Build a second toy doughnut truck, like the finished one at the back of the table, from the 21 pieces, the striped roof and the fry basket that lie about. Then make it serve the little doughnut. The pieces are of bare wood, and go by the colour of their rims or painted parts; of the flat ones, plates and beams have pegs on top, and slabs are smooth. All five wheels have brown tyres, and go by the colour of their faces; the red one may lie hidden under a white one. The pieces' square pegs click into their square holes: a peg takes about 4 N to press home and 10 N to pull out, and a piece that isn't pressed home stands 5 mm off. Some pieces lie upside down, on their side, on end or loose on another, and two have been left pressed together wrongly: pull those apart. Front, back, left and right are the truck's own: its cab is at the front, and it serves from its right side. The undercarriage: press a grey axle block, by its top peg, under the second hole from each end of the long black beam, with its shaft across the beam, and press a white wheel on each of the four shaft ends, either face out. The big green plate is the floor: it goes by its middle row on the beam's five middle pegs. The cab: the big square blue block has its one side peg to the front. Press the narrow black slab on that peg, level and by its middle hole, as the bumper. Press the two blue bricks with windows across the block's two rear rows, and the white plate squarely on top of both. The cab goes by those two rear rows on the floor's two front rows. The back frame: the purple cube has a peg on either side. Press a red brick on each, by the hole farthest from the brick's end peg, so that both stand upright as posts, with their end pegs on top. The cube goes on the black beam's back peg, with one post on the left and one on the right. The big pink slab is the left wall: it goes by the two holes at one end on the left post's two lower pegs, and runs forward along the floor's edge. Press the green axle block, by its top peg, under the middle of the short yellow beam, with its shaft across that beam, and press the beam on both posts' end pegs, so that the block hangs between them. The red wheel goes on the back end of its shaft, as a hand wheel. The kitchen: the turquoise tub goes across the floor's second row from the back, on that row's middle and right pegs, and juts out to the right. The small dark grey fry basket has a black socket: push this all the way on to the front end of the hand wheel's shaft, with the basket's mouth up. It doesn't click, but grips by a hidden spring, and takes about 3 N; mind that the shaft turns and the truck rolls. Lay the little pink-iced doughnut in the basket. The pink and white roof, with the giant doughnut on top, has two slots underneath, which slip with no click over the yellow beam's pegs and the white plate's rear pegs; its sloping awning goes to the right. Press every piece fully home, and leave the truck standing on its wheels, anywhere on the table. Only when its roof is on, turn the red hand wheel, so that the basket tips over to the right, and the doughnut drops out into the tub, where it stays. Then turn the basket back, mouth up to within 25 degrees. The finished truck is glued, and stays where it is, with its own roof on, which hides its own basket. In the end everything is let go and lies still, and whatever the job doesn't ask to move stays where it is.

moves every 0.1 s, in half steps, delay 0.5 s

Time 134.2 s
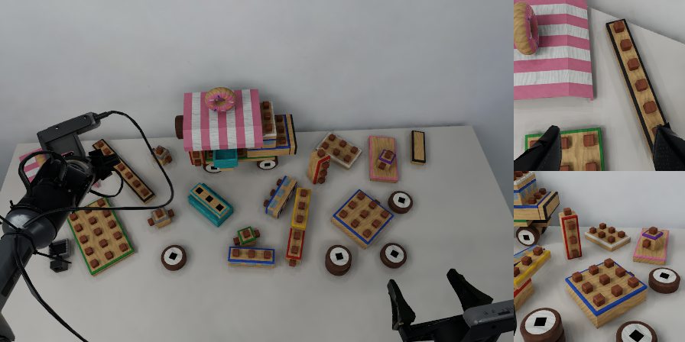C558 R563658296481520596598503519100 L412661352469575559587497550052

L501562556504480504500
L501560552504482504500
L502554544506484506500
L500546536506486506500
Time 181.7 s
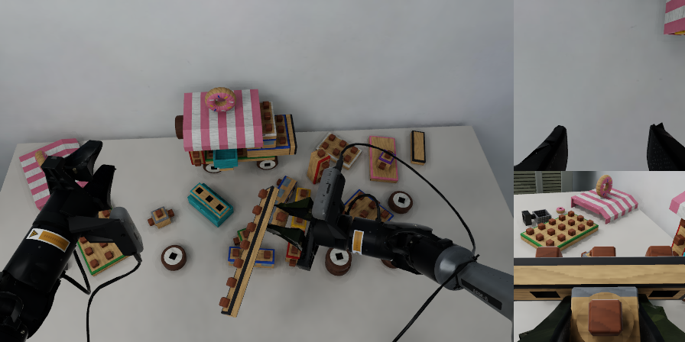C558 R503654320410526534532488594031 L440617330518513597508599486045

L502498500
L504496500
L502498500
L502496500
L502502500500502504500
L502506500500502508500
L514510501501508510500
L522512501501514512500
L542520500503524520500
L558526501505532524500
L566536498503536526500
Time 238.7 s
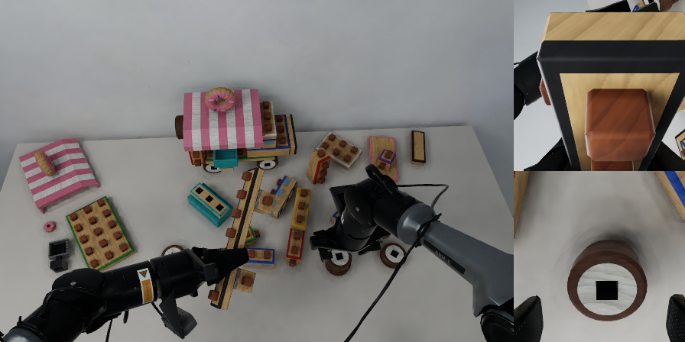C558 R537684316498600502598501518069 L492646301586534538453581534031

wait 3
R500504500 L504504496494502502490
R500510500 L511508491490504501490
R500522502502500498500 L515512485486506501490
R502530504 L517518483484508503490
R500534504 L515520485486506503490
R498534502 L513520489486506503490
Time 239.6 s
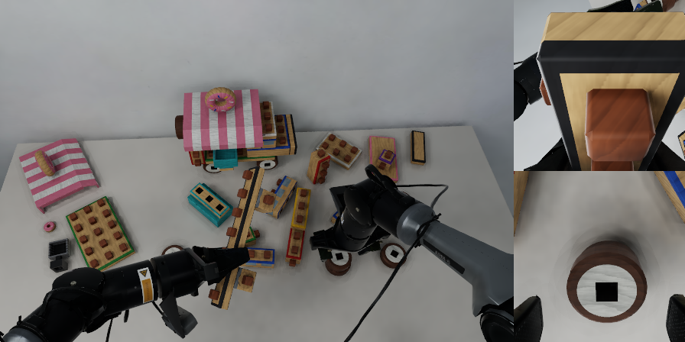C558 R537684316498600502598501518069 L493645301586533538454582534031

R498528502 L508518492490504503490
R498524502 L504516496494502504490
R498516502 L502514498
R498512500 L500514500
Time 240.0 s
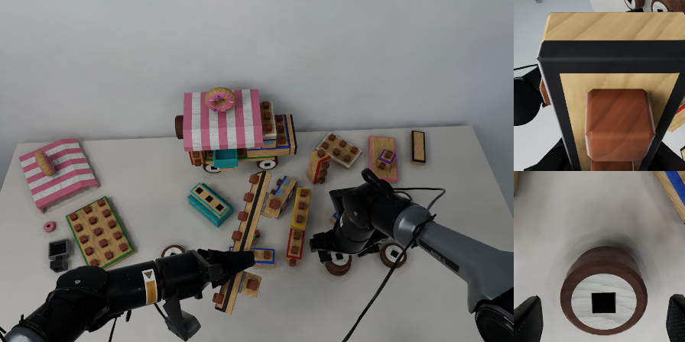C558 R538690317500600502598500518069 L495646299588535533455584530031

R498506500 L500514502
L500514502
R498502500500500498460 L500514502
R498500500500500498460 L500512502
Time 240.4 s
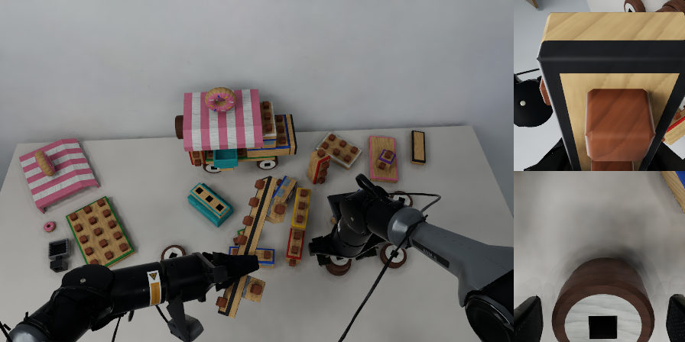C558 R538693317500600502598500518069 L496646298588536531455584529031

R498500500500500500460 L498512502
R500500500500500500460 L498510502
R500500500500500500460 L498510500
R498498500500500500460 L500508502
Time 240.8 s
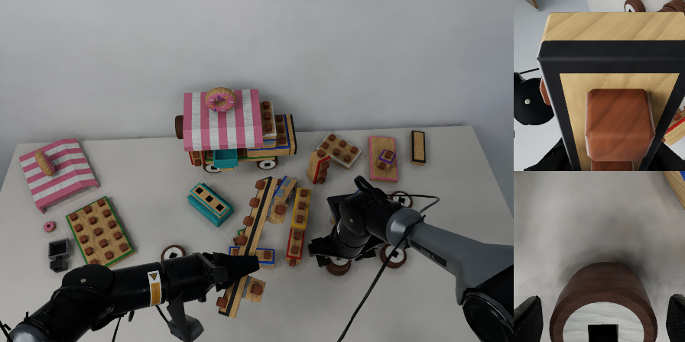C558 R538694317500600503598500518056 L496646298588536531455584529031

L500508502
L498508502
L498510500
L498510500
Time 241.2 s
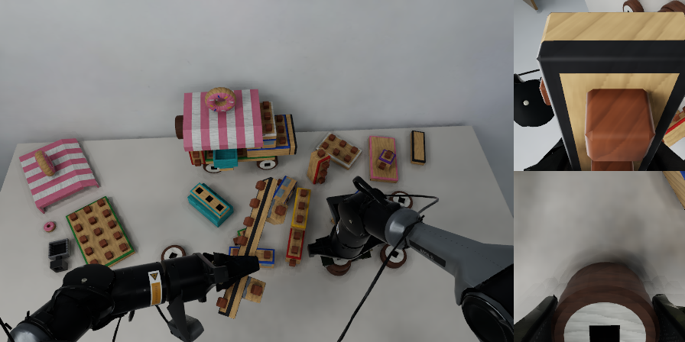C558 R537694317500600503598499518051 L496647298588536531455584529031

R500490500 L498510502
R500480500 L498510500
R502456494 L498508500
R505432490 L498508500
R513418475504498502490 L498510502
R520416461508498504490 L498510500
R523424451508498504490 L498508500
R517426449508488506490 L498510500
R509424450508476508490 L498510502
R502444464506476506490 L498508502
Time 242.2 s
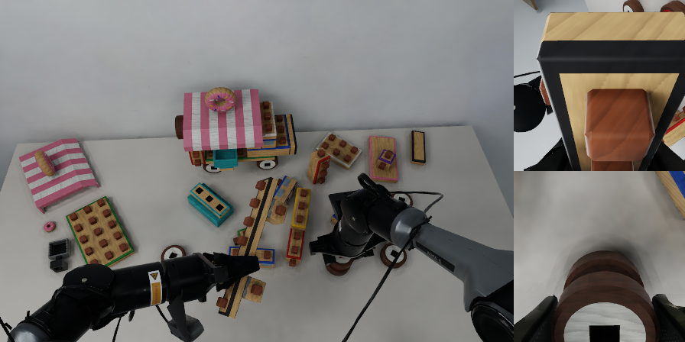C558 R538687316500600504598500517051 L496647298588536531455584529031

R487454477506470508490 L498508500
R475458489508464508490 L498510500
R468452494510456509490 L498508502
R462444500513454511490 L498508502
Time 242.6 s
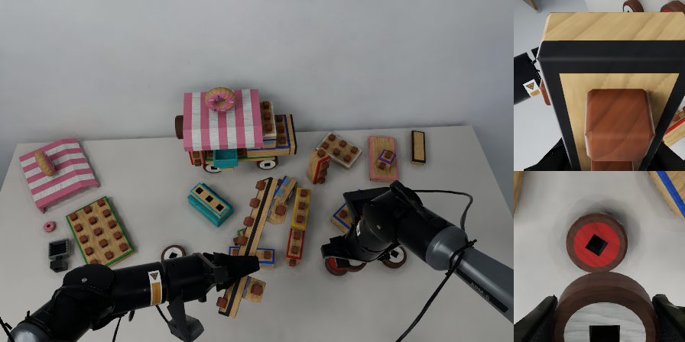C558 R541674310496599511598502522051 L496647298588536531455584529031

R462440502513454511490 L498510500
R462440500513454511490 L498508500
R462440498515454511490 L498508502
R462440496516452509490 L498510502
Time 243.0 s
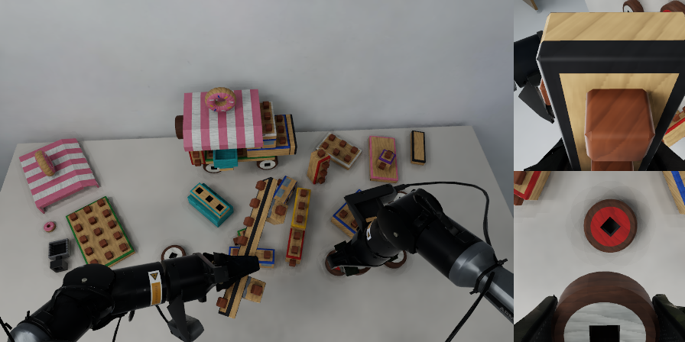C558 R538667307489598514591504542051 L496647298588536531455584529031

R462438494518452509490 L498508500
R464438494518452509490 L498508500
R464438490520454509490 L500508500
R464436490520454509490 L498508502
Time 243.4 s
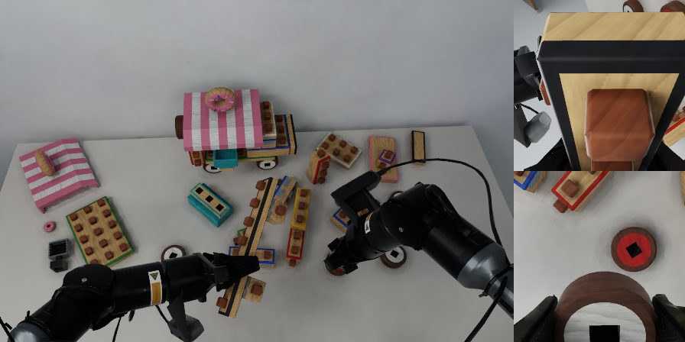C558 R533659308481597517578504563051 L496647298588536531455584529031

R464434490522454509490 L498508502
R464434490522456509490 L498508502
R452434501523460511490 L498508502
R443434513523466513490 L498508502
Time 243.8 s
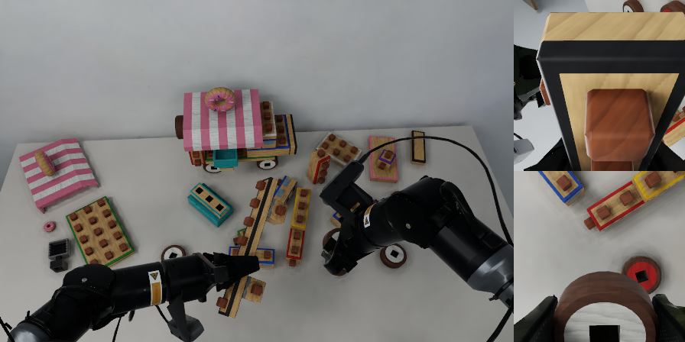C558 R528651307472594521559500580051 L496647298588537531455584529031

R447442517519474511490 L498508502
R449456523515484511490 L500506500
R451466523513490511490
R455472524511492511490
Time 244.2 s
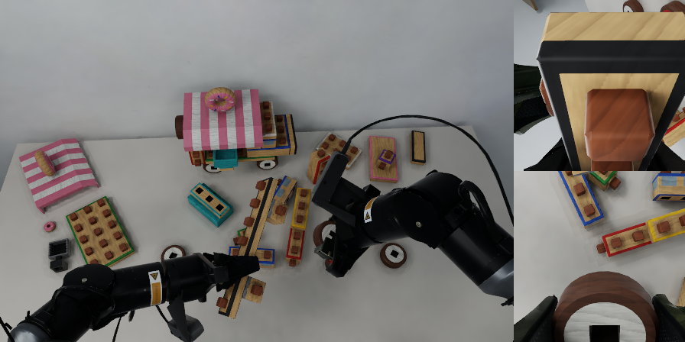C558 R523644307465591524542493590051 L496647298588537531455584529031

R461474522511494511490
R471478516510496509490
R475486513508496508490
R477492511506498506490
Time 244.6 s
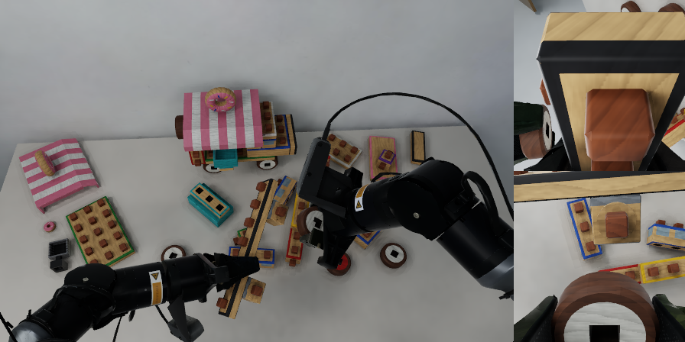C558 R516637310458587527533487594051 L496647298588537530454584529031

R477496513504498506490
R477498511504498506490
R481498511504498504490
R481498509504498504490
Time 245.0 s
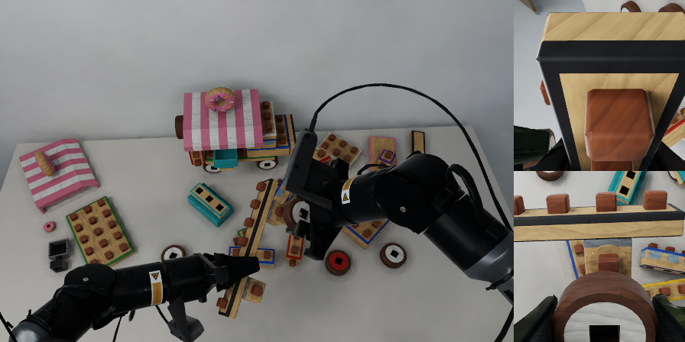C558 R512636312456585529531484594051 L496647298588537530454584529031

R486496507504498504490
R490494505504498504490
R494492504
R494492504
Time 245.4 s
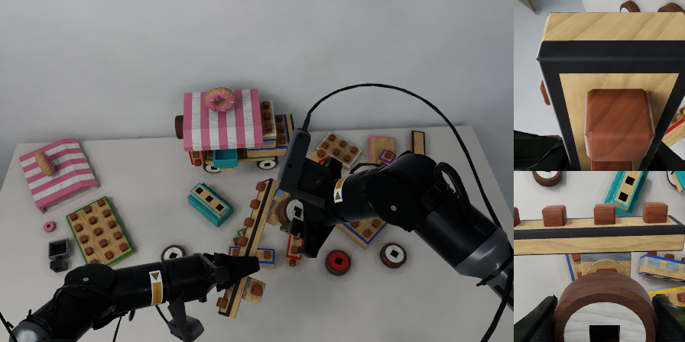C558 R509638314455584529531484594051 L496647298588537530454584528031

R494492504
R494492504
R494492502
R494492502
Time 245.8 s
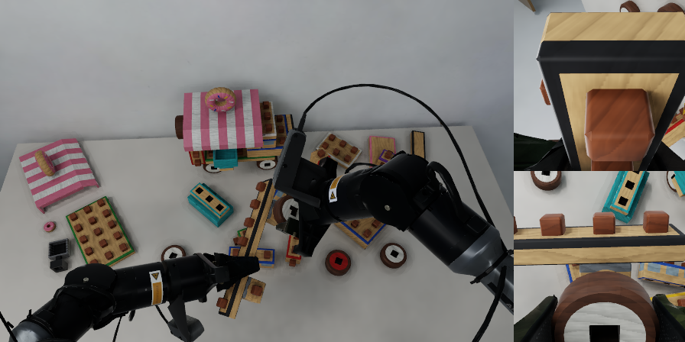C558 R509638314455584530531484594051 L496647298588538530454584528031

R494492502
R494492504
R494492504
R496492502
R496492502
R496492502
R496494502
R496494502
R496492502
R496492502
R496494502
R496494502
R496492502
R496494502
R496494502
R496492502
R496492502
R494494502502500506490
R490494503503498510490
R490496503503498510490
R490494503503498510490
R496492504504500508490
R500490504504500506490
R502490502
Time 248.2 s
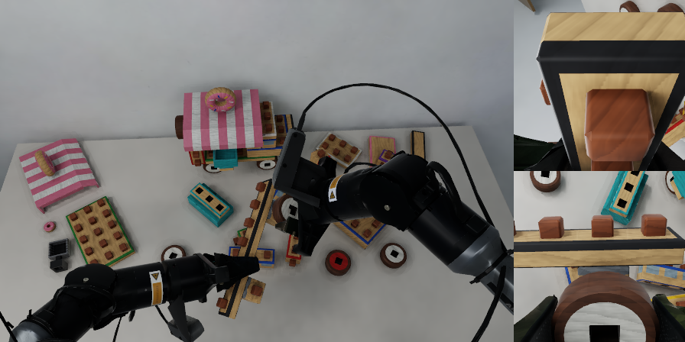C558 R507638315453583530530483594051 L496648298588538530454584528031

R502490502
R502490502
R502490502
R502490502
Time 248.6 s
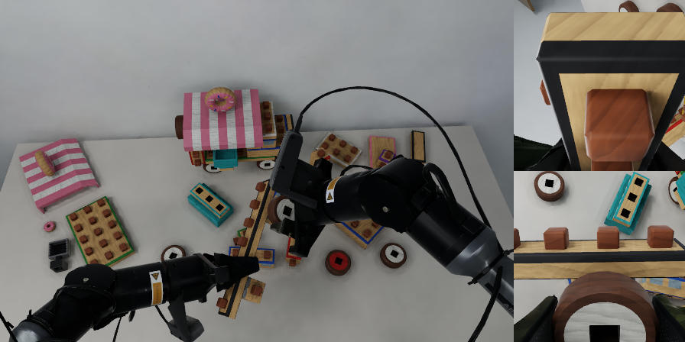C558 R506639315450582530530484594051 L496648298587538531454584528031

R502490502
R502492502
R502494502
hold
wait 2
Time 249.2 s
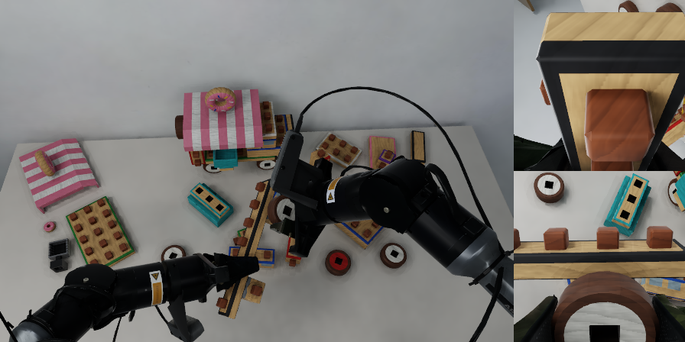C558 R506638315450581530530483594051 L496648298587538531454584528031

hold
hold
R500500502
R500502502
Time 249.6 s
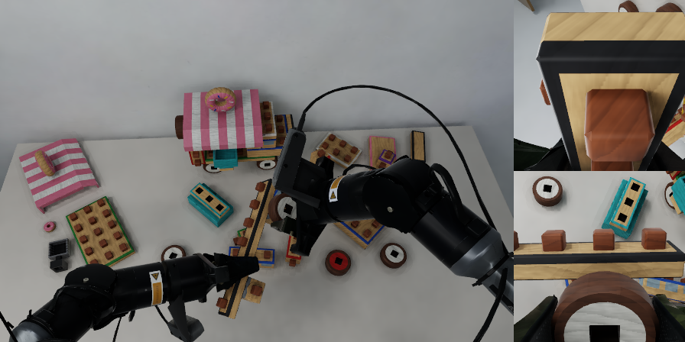C558 R507638315449580531530483594051 L496648298587538531454584528031

R502502502
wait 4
L500498500
L500496500
L500494500
L498494500
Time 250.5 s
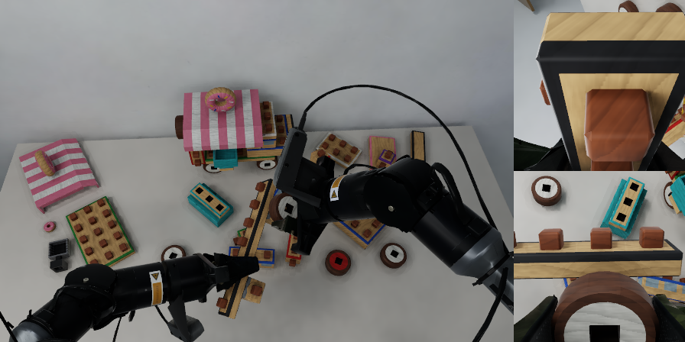C558 R507638315449580531530483594051 L496648298587538531454584528031

L498492500502500498490
L498490500
L498490500
L498490500
L498488500
L498486500504500498490
L496486500
L496484500506500498490
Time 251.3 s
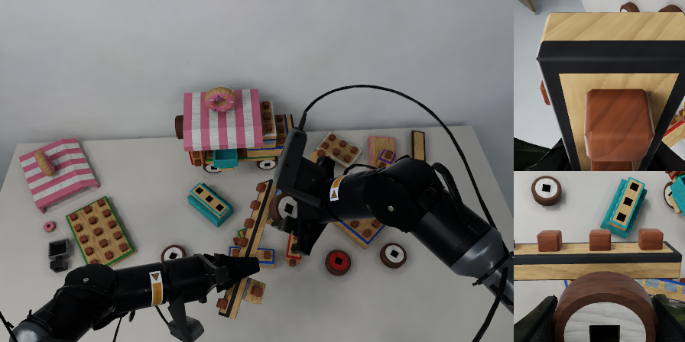C558 R507638315449580531530483594051 L496648298588537530454584528031

L498484500506500498490
L498484498506500498490
L496484500506500498490
L496484500506498498490
L496486500506498498490
L500500500500500500490
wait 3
R502498498
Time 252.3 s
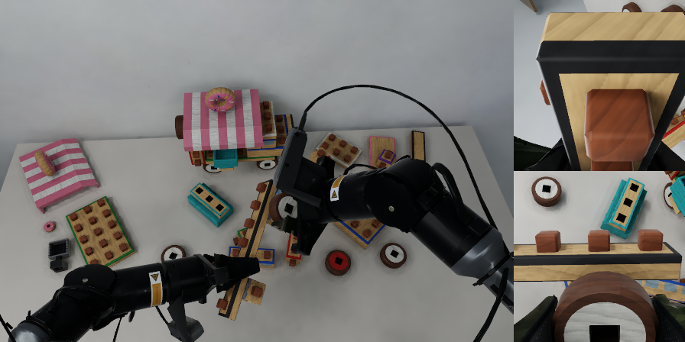C558 R507637315449580531530483594051 L496647297588537530455585528031

R504494496
R504494496
R504496494
R504498494498500498490
R504500494
R504500494
R504500494
R504500494
R504500494
R504500494
R502498496
R500498496
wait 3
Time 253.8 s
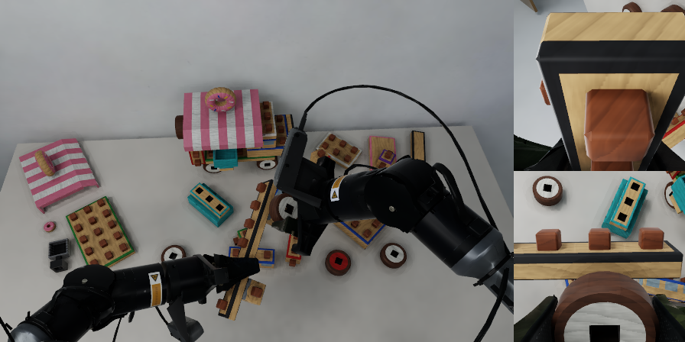C558 R507638315449581530530483594051 L496647297588537530455585528031

hold
L500498500
L500496502
L502494502
L502494502502500500490
L502494502
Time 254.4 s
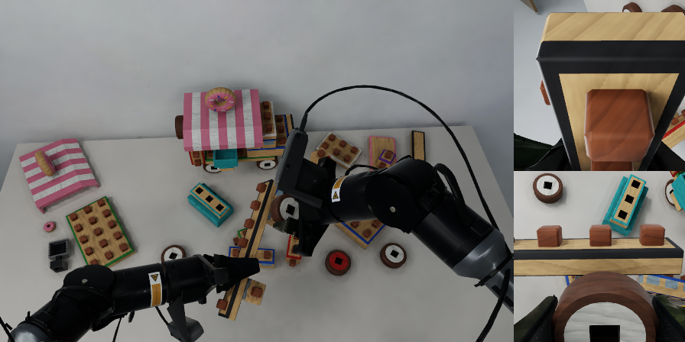C558 R508638315449581531530483594051 L496647297588537530455585528031

L500496502
L500494502502500500490
L500494504
L502492504
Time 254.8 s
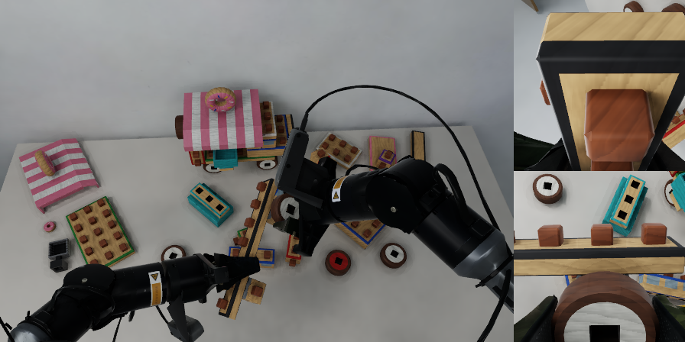C558 R508637315449581531530483594051 L497646298588536530455585529031

L502492504504500498490
L502490504
L502488506
L502490504
L502490504
L502490504
L500500500500500500490
